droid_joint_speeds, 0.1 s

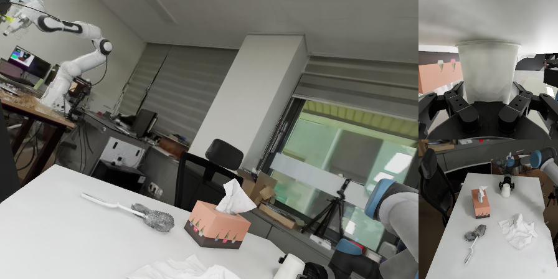R joints -228 -17 51 -39 -48 4, 598 -212 70, 0 100 -7, -100 0 1, 85. Camera 54 472 300, 94 -34 7, -33 -83 45

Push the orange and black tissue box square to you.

[0.06, -0.48, 0.10, -0.10, -0.20, -0.06, 0.00]
